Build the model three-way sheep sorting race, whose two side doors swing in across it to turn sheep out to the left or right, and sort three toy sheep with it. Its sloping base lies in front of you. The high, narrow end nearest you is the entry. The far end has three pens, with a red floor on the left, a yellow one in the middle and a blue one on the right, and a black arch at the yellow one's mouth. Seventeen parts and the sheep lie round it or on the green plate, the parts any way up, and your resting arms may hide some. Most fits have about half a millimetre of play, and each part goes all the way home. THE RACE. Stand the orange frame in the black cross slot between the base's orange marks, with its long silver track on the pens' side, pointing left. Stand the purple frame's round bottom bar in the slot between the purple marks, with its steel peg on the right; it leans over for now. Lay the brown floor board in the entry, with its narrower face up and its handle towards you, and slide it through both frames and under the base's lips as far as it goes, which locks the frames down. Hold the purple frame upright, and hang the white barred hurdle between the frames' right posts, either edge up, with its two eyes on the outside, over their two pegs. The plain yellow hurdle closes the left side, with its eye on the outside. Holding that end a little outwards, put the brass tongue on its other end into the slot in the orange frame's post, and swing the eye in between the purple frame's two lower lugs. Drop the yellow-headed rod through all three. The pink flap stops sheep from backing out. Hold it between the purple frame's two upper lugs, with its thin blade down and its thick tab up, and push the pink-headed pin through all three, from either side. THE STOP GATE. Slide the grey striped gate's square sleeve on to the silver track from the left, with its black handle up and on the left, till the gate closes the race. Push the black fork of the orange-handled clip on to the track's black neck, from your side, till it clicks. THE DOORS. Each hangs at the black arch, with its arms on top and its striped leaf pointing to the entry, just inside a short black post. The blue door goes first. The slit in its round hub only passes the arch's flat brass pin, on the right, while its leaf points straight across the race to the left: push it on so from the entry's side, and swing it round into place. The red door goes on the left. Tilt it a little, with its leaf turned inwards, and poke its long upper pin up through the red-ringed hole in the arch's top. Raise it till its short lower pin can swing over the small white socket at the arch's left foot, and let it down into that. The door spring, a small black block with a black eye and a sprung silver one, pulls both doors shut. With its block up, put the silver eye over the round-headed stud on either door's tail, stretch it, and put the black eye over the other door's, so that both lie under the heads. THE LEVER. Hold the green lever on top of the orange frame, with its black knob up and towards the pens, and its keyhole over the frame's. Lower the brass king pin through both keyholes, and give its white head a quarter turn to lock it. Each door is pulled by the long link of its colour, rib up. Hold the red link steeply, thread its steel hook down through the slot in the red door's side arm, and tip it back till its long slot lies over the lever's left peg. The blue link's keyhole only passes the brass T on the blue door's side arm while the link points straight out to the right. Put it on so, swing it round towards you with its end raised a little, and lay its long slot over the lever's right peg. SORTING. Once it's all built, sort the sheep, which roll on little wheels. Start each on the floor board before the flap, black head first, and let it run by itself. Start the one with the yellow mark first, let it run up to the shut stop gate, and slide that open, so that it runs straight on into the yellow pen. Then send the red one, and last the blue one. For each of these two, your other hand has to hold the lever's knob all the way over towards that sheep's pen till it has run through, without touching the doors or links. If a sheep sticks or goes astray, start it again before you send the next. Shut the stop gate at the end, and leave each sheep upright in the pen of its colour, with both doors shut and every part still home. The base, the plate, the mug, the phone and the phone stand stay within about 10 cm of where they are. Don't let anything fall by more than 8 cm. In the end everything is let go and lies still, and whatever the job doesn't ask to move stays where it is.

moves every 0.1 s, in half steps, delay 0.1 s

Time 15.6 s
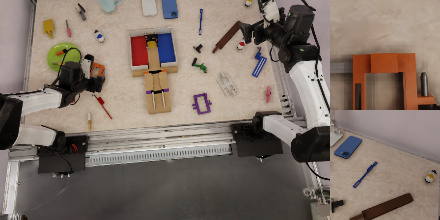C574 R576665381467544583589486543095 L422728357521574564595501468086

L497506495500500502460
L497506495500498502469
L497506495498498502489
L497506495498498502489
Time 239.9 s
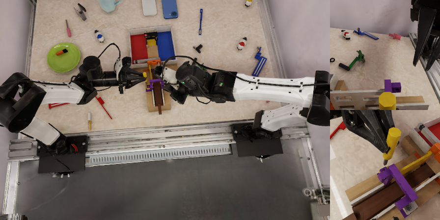C574 R498691328434569531542499591015 L482693338599514510512484402012

hold
hold
hold
L500502498
hold
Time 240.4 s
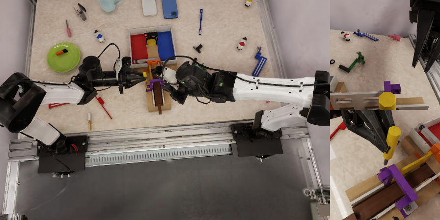C574 R498691328434569531542499591015 L482693338599513510512484402012

hold
L500504500
L502504500
L502504500
L502506500
L502506500
L504508501502498500490
L504508499
L504512499
L504516501
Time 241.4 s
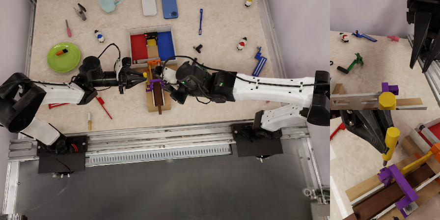C574 R498691328434569531541499591015 L482692337599512508510485402012

L504520503
L506520503
L503518505
L503512507
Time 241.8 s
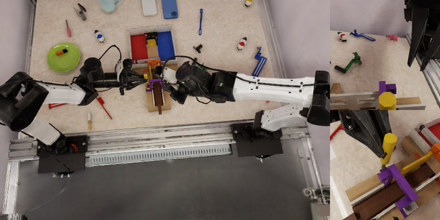C574 R498691328434569531541499591015 L483694336599513508510485402012

L501510508
L501510508
L501510508
L501510506
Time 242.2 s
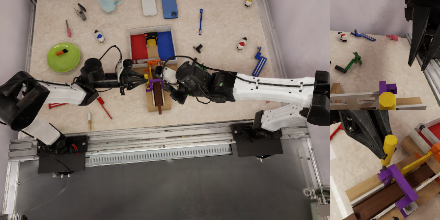C574 R498691328434569531541499591015 L483694337599512509510485402012

L499506504
hold
hold
hold
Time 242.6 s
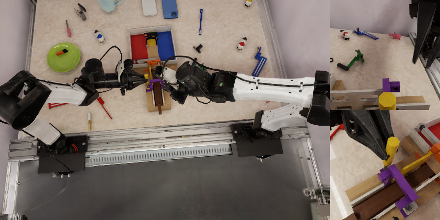C574 R498691328434569531541499591015 L483695337599513510512485402012

hold
L500500500
hold
L500502500
hold
L500504498
L500504498
L500504498
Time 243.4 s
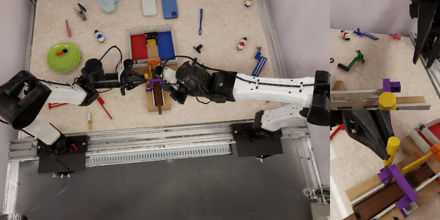C574 R498691328434569531541499591015 L483695337599513510512485402012

L500504498
L500506498
L500508498
L500508498
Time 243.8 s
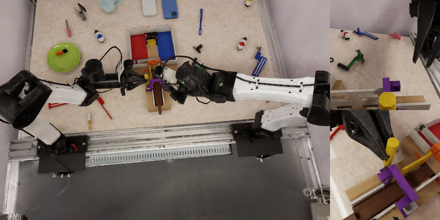C574 R498691328434568531541499591015 L483696337599513510512485402012

L500506500
L500506500
L500508498
L500506498
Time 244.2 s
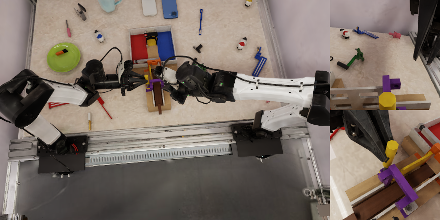C574 R498691328434568531541499591015 L483697337599513510512485402012

L500504498
hold
hold
hold
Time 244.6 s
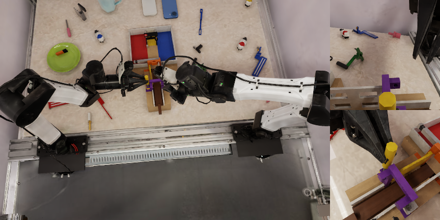C574 R498691328434568531541499591015 L483697337599513510512485402012

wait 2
L500504500
hold
L500504500
hold
L500502500
hold
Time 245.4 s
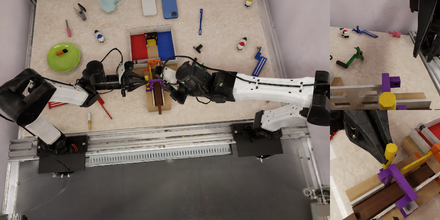C574 R498691328434568531541499591015 L483698337599513510512485402012

hold
L500502500
L500502500
L500504500
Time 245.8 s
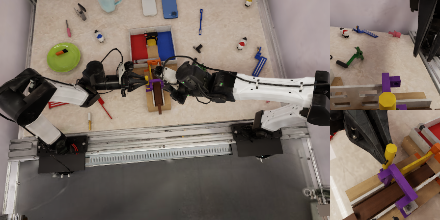C574 R498691328434568531541499591015 L483698337599513510512485402012

L500506500
L500508498
L500510498
L500510498
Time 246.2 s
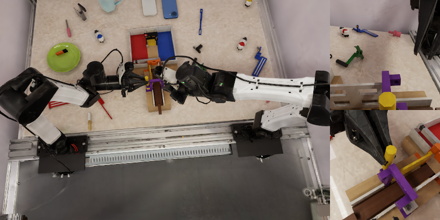C574 R498691328434568531541499591015 L483699337599513510512485402012

L500510500
L500508498
L500508498
L500508498500500498490
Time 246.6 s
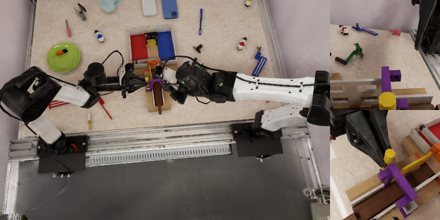C574 R498691328434568531541499591015 L483701336599513510512485402012

L500510500
L500512498
L500512498
L500506498
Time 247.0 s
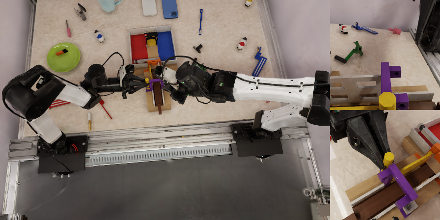C574 R498691328434568531541499591015 L483703336599513510512485402012

L500506500
L500506500
L500506500
L498506500
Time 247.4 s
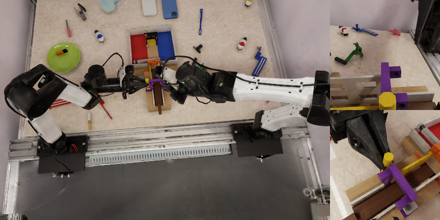C574 R498691328434568531541499591015 L483703336599512510512486402012

L500506500
L500506500
L498506500
L500506500
L500506500
L498506500
L500506500
L500506500
L500504500
L500502500500500500490
L498502500
L500500500
L498502500500500500514
L498502500500500500512
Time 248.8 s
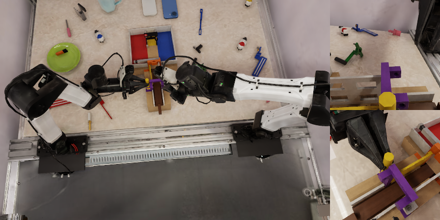C574 R498691328434568531541499591015 L483703336599511510512486402012

L498502500500500500511
L500494502
L502486502
L502486502
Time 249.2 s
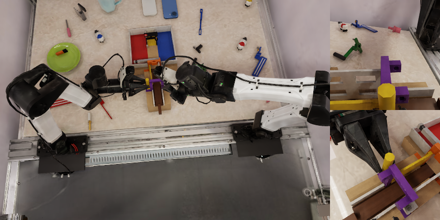C574 R498691328434568531541499591015 L483705336599513510512484402023

R519510520498506491528 L485488503502500498500
R539522542495514485528 L467492504500498500500
R558530561494520479519 L453494501498498502500
R556530559494520479500 L455492500
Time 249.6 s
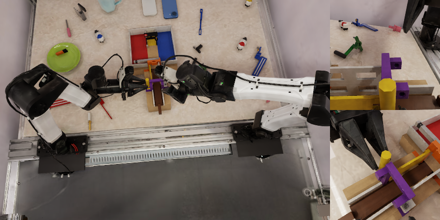C574 R500692330436570532544499590042 L481706336598514511513482402023

R561530556492520476500 L460488517498494502500
R563530554490518476500 L464490532497488504500
R574530564490522476500 L459496547493480507500
R561524554491518480500 L466496541495482507500
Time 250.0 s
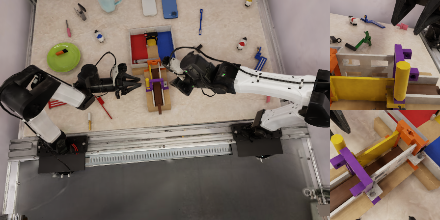C574 R509696339446576536553497585042 L475705339597516516519480404023

R565522546489518480500 L467498547493478507521
R567522543488518479500 L467500555492476509521
R578524551486522477500 L463498568490470508514
R566520541487518481500 L473492560495476507500
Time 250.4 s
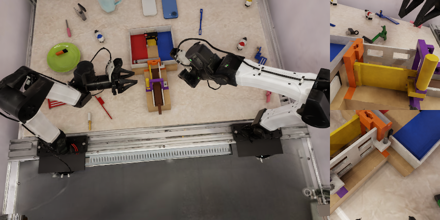C574 R518698347456581539562496578042 L469707345594522525530476408043

R568522531485516481500 L473486560495474505500
R574522528483518481500 L471488560495474507500
R587522534482522478500 L463488570492470509500
R572518528485518481500 L469484559495476505500
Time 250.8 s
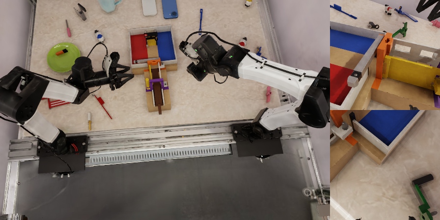C574 R527701354466586538570496572042 L465709353590528535542473413044

R574518520483518481500 L467484559495474505500
R580518517481518482500 L461488556493472507500
R596518522479524480500 L454488565492468509500
R578516516483518483500 L463480556497474506500
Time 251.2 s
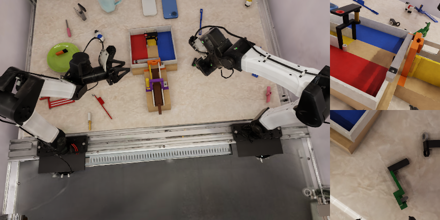C574 R540703359477590536578495562042 L459710361582535545555471422044

R576516506481518484500 L459480556497474506500
R581516501477518483500 L455484555495472507500
R595514503475524483500 L448484562492468509500
R608514502473528483500 L441482568494464509500
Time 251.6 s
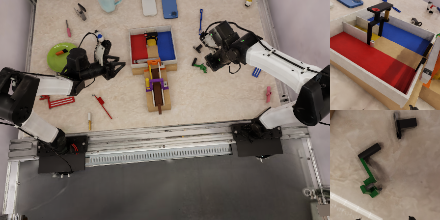C574 R549705362484593533583494556042 L454711366575540552565470430044

R606514489471528482500 L437482566492464511500
R601514482468524484500 L438484562492466511500
R600512476466526486500 L434486561490464510500
R601510470466526488500 L430484560492462511500
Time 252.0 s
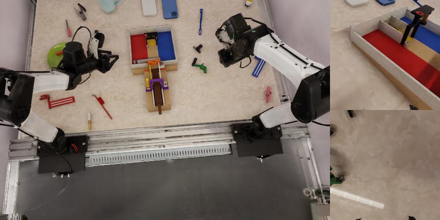C574 R563706364495597525590494542042 L445712375563548561577470443044

R594508466467526490500 L433484555492464511500
R593504456465526492500 L429486554492464513500
R592502452463526493500 L425486555492462513500
R582502450465524493500 L430486550492466511500
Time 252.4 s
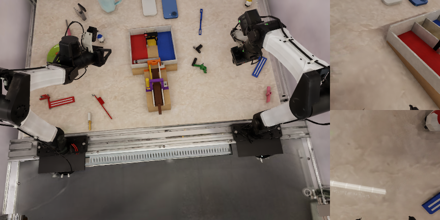C574 R577707362501599516596494529042 L436713382550555567587473458044

R582500442462526495500 L423490551490462512500
R581498434460528497500 L420496548487462514500
R570496438462524499500 L427498543489466514500
R572492430461526501500 L419506542487462516500
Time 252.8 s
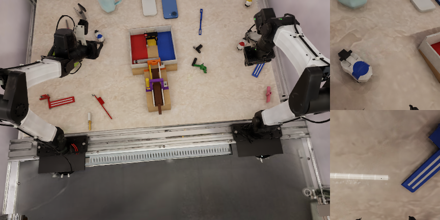C574 R590707358504600504599495515042 L426711388535561572594476475044

R567488423459528503500 L414514539483460517500
R556488427463524503500 L424510535485466514500
R555486425462528505500 L416506535487462516500
R553484420462528509500 L411506532485460517500
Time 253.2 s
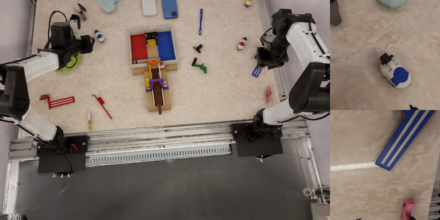C574 R601706352503600491600497499042 L415713394517568571598483493044

R544484429466524508500 L424504529487466516500
R542480424466526510500 L421500530489466514500
R530480424467524512500 L424498525491468515500
R528478424467524514500 L427496523492470513500
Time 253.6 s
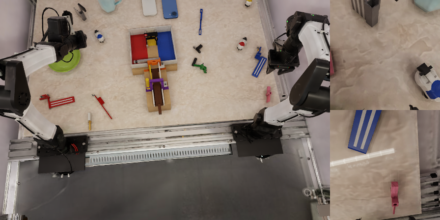C574 R609705346499599483599498486042 L406714398503572569599489507044

R518482436471518513500 L443494520494478509500
R503486452476508510500 L450494515494480509500
R490488464480500509500 L455494510494482509500
R490488468482500509500 L457494512496482509500
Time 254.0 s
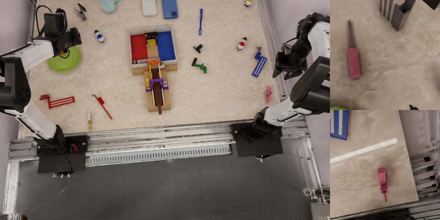C574 R613704341495597478597499477042 L399714400493574566598493517044

R491488470482500507500 L457492512497484508500
R491490470482500507500 L459492511497484508500
R493490472484500507500 L463492512499486506500
R492492476487500506500 L465492512499486506500
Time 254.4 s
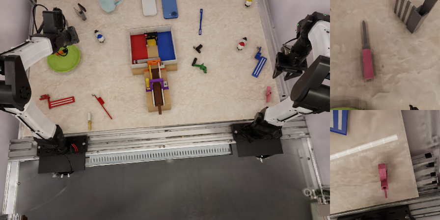C574 R613704340494596474597500478042 L395714400488576564597497523044

R495494481491502504500 L466492510499486506500
R498496489 L470492511499488506500
R499498494 L474490509499490504500
L480492509499492504500
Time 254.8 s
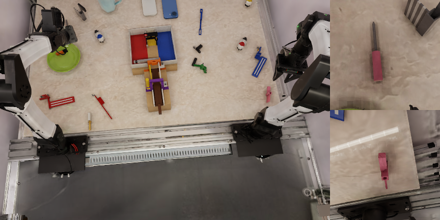C574 R612703337492595470597501477042 L392714401484576563596499526044

L482492509502494502500
L484492509502494502500
L486492510502494502500
L488492508
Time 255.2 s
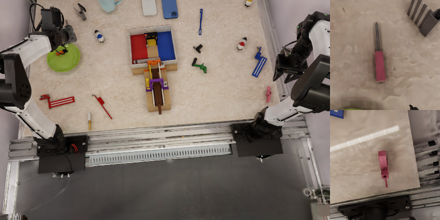C574 R612702337492595469597501477042 L391714401483576562596499528044

L493494507
L496498501
hold
hold
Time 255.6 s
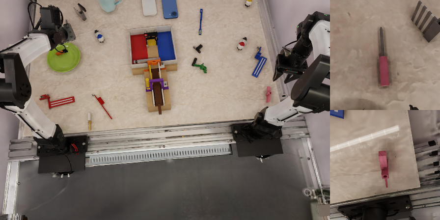C574 R612702337492595469597501477042 L390713402481576562596500530044

hold
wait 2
R503528517506494499500 L498516512
R506554532509488498500 L495530526502500500500
R506562536511486498500 L494532531
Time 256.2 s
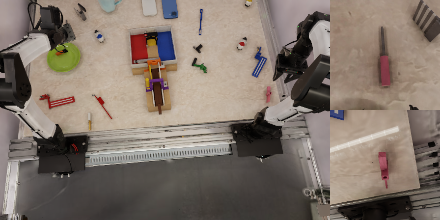C574 R612703338492595471597501477042 L390714402480576562595500530044

R500576524504486501500 L491534537
R495576513502484500500 L492524541508500499500
R493576507500486500500 L492516545510500500500
R494572501500488500500 L494516544510500500500
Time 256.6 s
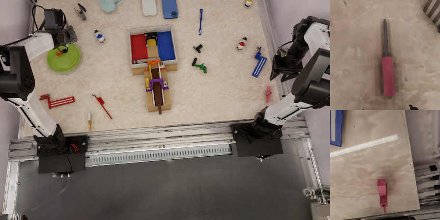C574 R613713342494596473598501482042 L388722406479578559595501531044

R496552501500490500500 L498508534508502499500
R495544495500492500500 L498504530508502499500
R495538493500494500500 L499502528508502499500
R492538486498494502500 L499498528508502499500
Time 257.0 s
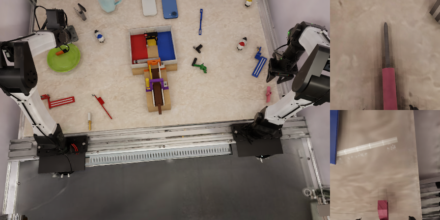C574 R613719343494596474599502483042 L387726409479578559595501532044

R493534484498494502500 L500502524508504499500
R493532484498494502500 L500502522508504499500
R493532482496496501500 L500502520508504499500
R491530480496496501500 L500502522506504499500
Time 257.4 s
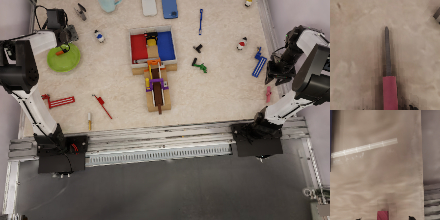C574 R613722342494596474599502484042 L386727411479577560595501532044

R492530478494496501500 L502502523506504499500
R492526478494496501500 L502500521506504499500
R493520482496496501500 L504500513504504501500
R495516485496496501500 L504500509504506501500
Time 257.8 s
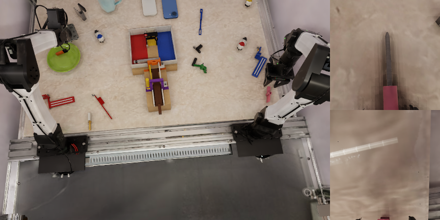C574 R612724341494596473599502484042 L386728413478576561594501533044

R493514484496496501500 L505500507
R493512484496496501500 L505500507
R493512484494496501500 L505500507
R495510485496496501500 L505500505
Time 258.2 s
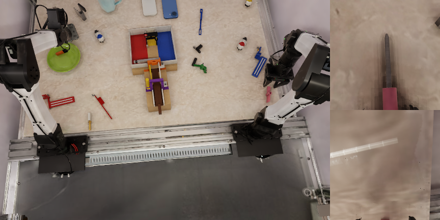C574 R612725340494596473599502484042 L386728413478576561595501532044

R497506493 L504500503
R499504496
hold
hold
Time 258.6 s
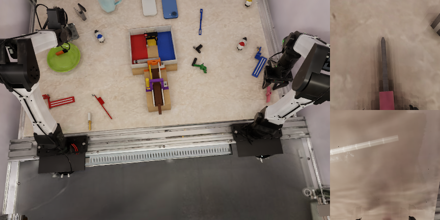C574 R612726339493596472599503485042 L386728414479575562595501531044

L501502496
L501504496
L501504496
L501504496
R500500498498500500460 L501504496498498500461
R500500498498500500460 L501502496498498500461
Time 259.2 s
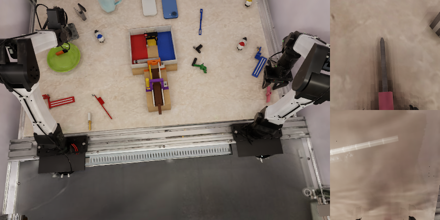C574 R611726339494596472599503486034 L386728414480575563595500530037

R500500500498500500474 L500502498498498500476
R500500498498500500492 L500502498498498500494
R500500500498500500492 L500502498498498500494
R500498498500502500492 L500502498498500500494
